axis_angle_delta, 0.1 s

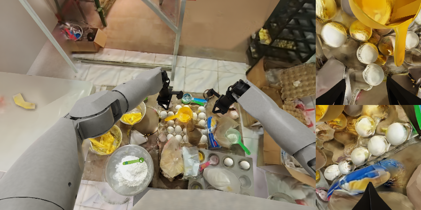R 510 -253 140, -14 32 -94, 76 -57 -31, 0. L 565 9 106, -36 -22 -91, -91 31 29, 54. Base. Head 0 64. Camera 161 62 952, 43 0 -90, 0 -100 0

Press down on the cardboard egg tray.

right position: 3.0 2.6 -1.7; rotation: 0.33 0.22 -0.92 5.0
left position: -1.1 -0.4 -1.5; rotation: 0.00 0.97 -0.23 0.6; gripper: 5.5
